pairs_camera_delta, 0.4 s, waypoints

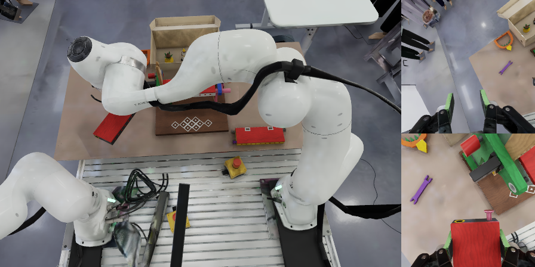R -259 -114 888, 7 25 97, 91 38 -17, 73. L -464 -298 551, -25 -27 93, 85 40 35, 47. Camera 939, -1 -43 -90

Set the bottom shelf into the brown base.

R: position x=+42 y=-6 z=-79 rotation rx=-0.7 ry=+3.7 rz=+10.0 grip=-40 | L: position x=+0 y=+0 z=+0 grip=-1
